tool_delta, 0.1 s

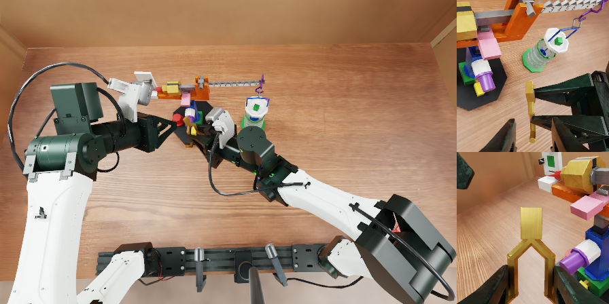R -82 582 247, -84 23 50, 54 23 81, 32. L -139 509 238, 60 63 49, 80 -46 -39, 27. Camera 785, -1 95 32, 100 1 0

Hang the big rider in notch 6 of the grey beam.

R503499499500501500488 L497496509498499497501
